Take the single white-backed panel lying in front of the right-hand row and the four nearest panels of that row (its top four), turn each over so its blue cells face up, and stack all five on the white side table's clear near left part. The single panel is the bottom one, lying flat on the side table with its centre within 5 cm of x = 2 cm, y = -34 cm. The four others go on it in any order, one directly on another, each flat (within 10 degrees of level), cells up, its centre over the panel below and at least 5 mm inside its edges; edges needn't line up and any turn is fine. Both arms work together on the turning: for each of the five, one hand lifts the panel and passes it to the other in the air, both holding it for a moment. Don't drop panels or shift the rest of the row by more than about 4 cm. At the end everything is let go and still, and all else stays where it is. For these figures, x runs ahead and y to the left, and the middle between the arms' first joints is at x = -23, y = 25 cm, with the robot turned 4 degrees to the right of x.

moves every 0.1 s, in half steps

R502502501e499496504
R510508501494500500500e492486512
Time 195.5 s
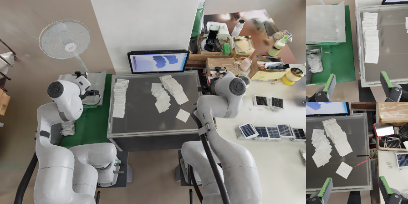C562 R583713384498586551600500504091e573673233 L403717378500589546600498504091e423671230

R523516502485500501500e484468528
R538526500476500502500e472448552
R554532502466500505500e463426576
R568536505459498509500e458408604
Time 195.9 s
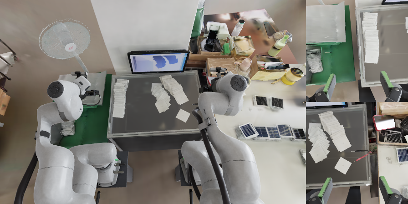C562 R587718383497591542600502503091e570668237 L403717378500589546600498504091e423671230

R578542506453496513500e460396634
R584550508449494520500e470390661
R588556509447494526500e482392686
R591560512446492534500e503400706
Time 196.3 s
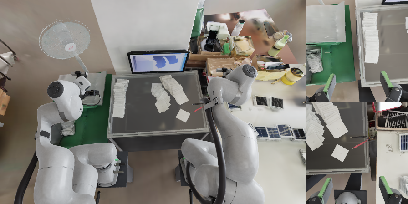C562 R596725381490597523600509503091e565657252 L403717378500589546600498504091e423671230

R591564512450490542500e525414722
R591568512453490549500e549432731
R591570512459490558500e575454731
R591572512468492563500e598478724
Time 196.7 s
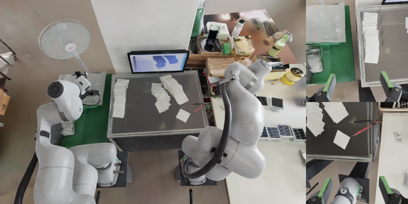C562 R609738379466594497594534500091e570646283 L403717378500589546600498504091e423671230

R589572512477492568500e617502712
R588570509485494569500e632524694
R586568509493496569500e642544672
R583564505500498568500e646560646
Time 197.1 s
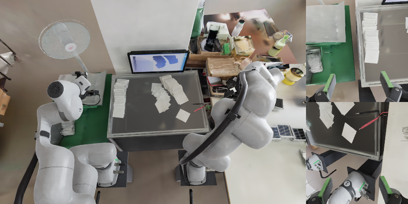C562 R620750378437577489578563497091e586648308 L403717378500589546600498504091e423671230

R577560503506502563500e645570620
R571554503510502558500e636576596
R562546504514504551500e621576571
R551534507515502543500e604570553
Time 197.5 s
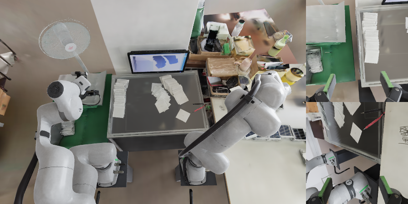C562 R629761375418557493558582497091e604657321 L403717378500589546600498504091e423671230

R542522508514502532500e581560536
R530508510511500523500e558542522
R519496513508500513500e534526512
R512486515507498509500
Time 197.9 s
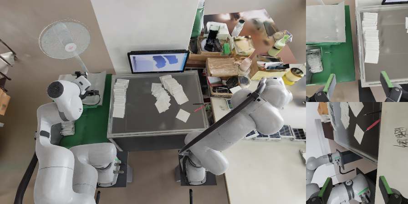C562 R633765375413548496548587499091e612663325 L403717378500589546600498504091e423671230

R508482513507498505500
R506482513505498504500
R505484510
R506488506
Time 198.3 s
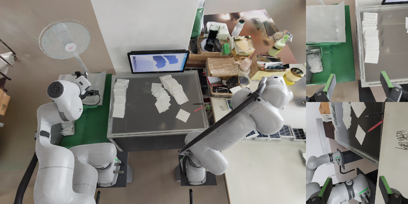C562 R633763376412548496548588501091e612663325 L403717378500589546600498504091e423671230

R505494504
hold
hold
hold
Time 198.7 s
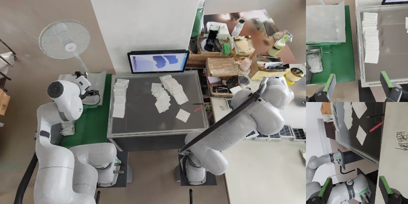C562 R634762376412547496547588502091e613664325 L403717378500589546600498504091e423671230

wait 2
L503500503e499496504
L509498511498502499500e492486512
L521498526496504499500e483472526
L536496544494506500500e473454548
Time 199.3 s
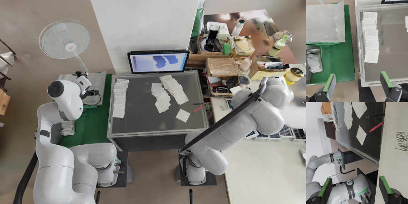C562 R634763376412547496546589502091e613664326 L404718379500589545600499503091e422670232

L555494568492508499500e463434572
L575496589490510499500e458418598
L594502607487512500500e457406625
L617512621485512499500e460400651
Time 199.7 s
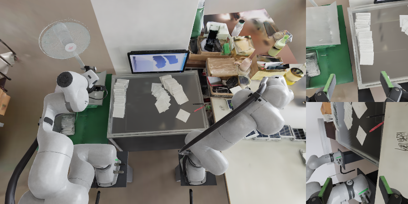C562 R634763376412547496546589502091e613664326 L414718388502591541600499496091e417661242

L642522629483514500500e469402676
L666538633481516500500e483408695
L691554634480518502500e503420713
L716574628480520502500e524436726
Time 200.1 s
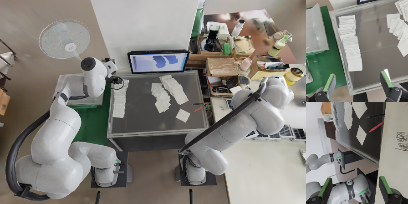C562 R634763376412547496546589502091e613664326 L439724404506594533599499486091e414650265

L740594614480522502500e549456733
L676572586485514501500e544476674
L687586571485514501500e562492670
L706602554485516501500e580510667
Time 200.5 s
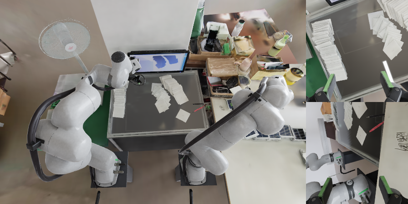C562 R634763376412547496546589502091e613664326 L465736413507597524597499477091e419645289

L747626532485520501500e601528672
L698602522487514500500e583526632
L709620502487514500500e597542631
L710634486487514500500e610558623
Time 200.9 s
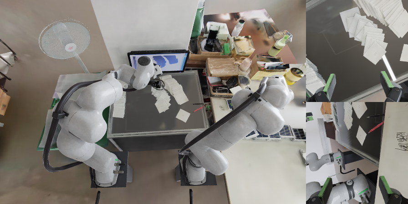C562 R634762376412547496547588502091e613664325 L500756413508599514594497466091e433649311

L730656459485516501500e627574616
L674620469489510501500e602562586
L670630455489510501500e607574577
L663634444489510501500e607582564
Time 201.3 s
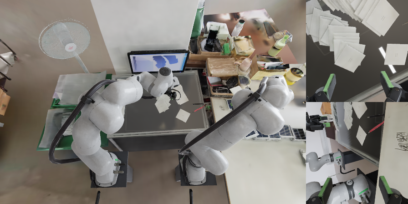C562 R634762376412547496547588502091e613664325 L527777403507600506591496458091e448658323

L669644421489510501500e612590556
L666650405487510500500e613596545
L647642405489508501500e604596536
L619622418491506501500e586586526
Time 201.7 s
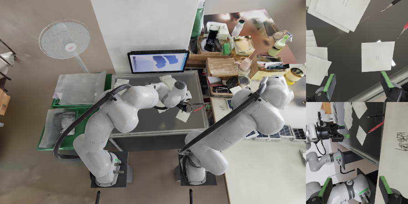C562 R634762376412547496547588502091e613664325 L547796388506600500588495452091e462668329

L590592442494504500500e566570518
L562556468e543548511
L538526494e523528508
L523506506
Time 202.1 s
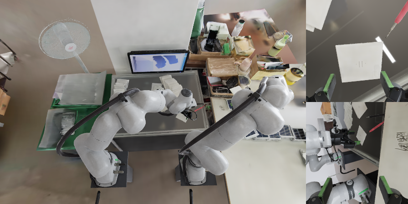C562 R634762376412547496547588502091e613664325 L557809379505600496586494450091e470677330

L515496512
L512494508
L508496507
L507498505
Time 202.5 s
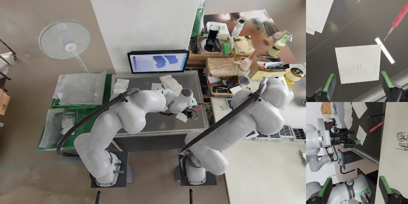C562 R633763376412547496547588502091e613664325 L558808380505600496587493451091e470677331

L503500503
hold
hold
hold
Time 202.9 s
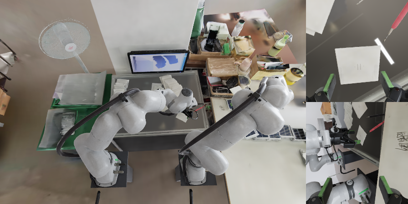C562 R633762376412547496547588502091e613664325 L558808380506600497587493451091e470678331

hold
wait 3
L502504501
L501510503
L503518503
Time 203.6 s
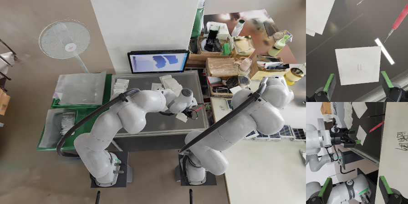C562 R633762376412547496547588502091e613664325 L558809381506600497587493451091e471678331

L503522503
L503522503
L505522504
L503520503
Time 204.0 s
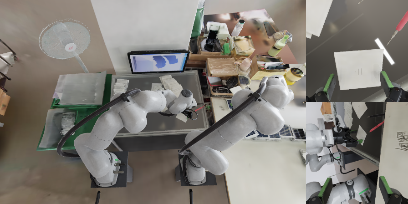C562 R633762376412547496547588502091e613664325 L558812381506600497587493451091e472680332

L503518503498500499500
L503516503
L504512501
L504514499
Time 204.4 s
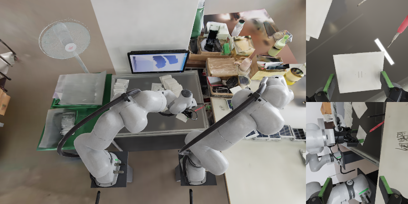C562 R633762376412547496547588502091e613664325 L559813381506600497587493451091e472681332

L506516496
L506516494
L509518493
L510518491
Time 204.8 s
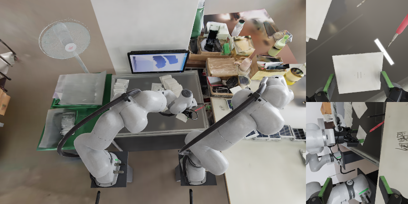C562 R633762376412547496547588502091e613664325 L559813381506600497587493451091e472681333

L510516491
L510518491
L508520490
L508522490500500506500
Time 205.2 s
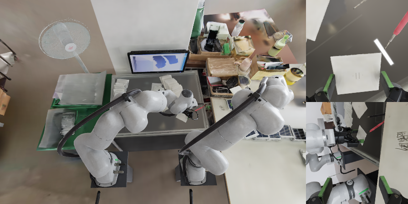C562 R633762376412547496547588502091e613664325 L560813381507600497587492451091e473682333

L506524487503500510500
L506528487504502512500
L505532487504502512500
L502532488504500514500
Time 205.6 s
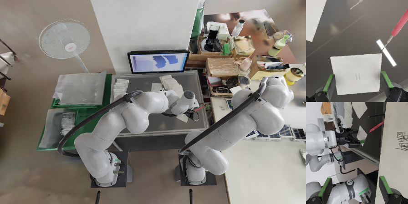C562 R633762376412547496547588502091e613664325 L561813381504600499587496451091e474682332

L501532490502500513500
L499528489501500511500
L502526488499500508500
L500520487500500506500
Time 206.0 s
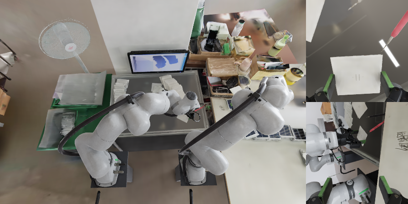C562 R633762376412547496547588502091e613664325 L562814381501600501587500451091e476683331

L499520489
L498520489
L497518490498500506500
L495518490498500506500
L495518490498500506500
L495518490498500506500
L495520490498500506500
L500500500500500500500
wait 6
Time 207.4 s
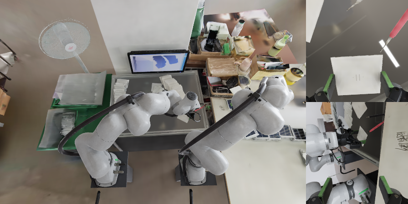C562 R633762376412547496547588502091e613664325 L562814381501600501587500451091e476684330

hold
hold
hold
hold
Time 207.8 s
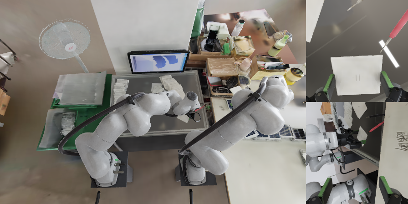C562 R633762376412547496547588502091e613664325 L563814381501600501588500452091e476684330

L499500497500502500491
L499502497500502500491
L498502499500502500492
L498502499500502500493
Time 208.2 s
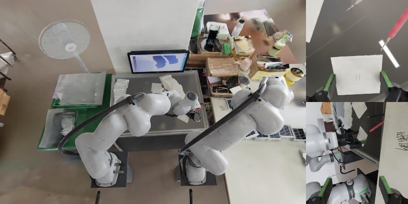C562 R633762376412547496547588502091e613664326 L563814381501600501587500451089e476684330

R500500500463522498500 L498498499500500500493
R500500500423542497500 L498494499
R500500500396556496500 L493494495
R497500501383564496500 L487494494
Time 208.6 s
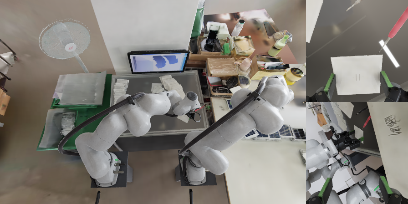C562 R634763376412548495546580461091e612664326 L563814381501600501587500451089e476684330

R496498505377568496500 L484494492
R495498507374570497500 L482494490499498497490
R495496509374572497500 L479486488498494495490
R495496509374572499500 L477480488496492492490
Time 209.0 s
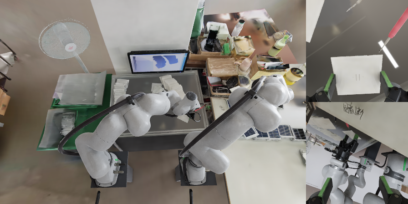C562 R634763375413549495525534409091e610664328 L563814381503600501588498452089e476683330

R495496507374574499500 L479462488496486488490
R495496507373574501500 L482444492494482485490
R494496506375572501500 L494418500494478481490
R493498508377570502500 L502400507493474478490
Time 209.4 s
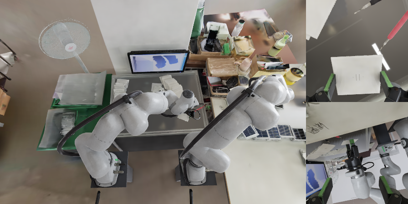C562 R634763375414550495489471405091e609663330 L563808382510599500591490460089e473679330

R495498509408552504500 L501412504493478483490
R471498522433540504460 L506412508493478483490
R450496534451530506460 L515414512494476481490
R439496540462524506460 L519418513494476481490
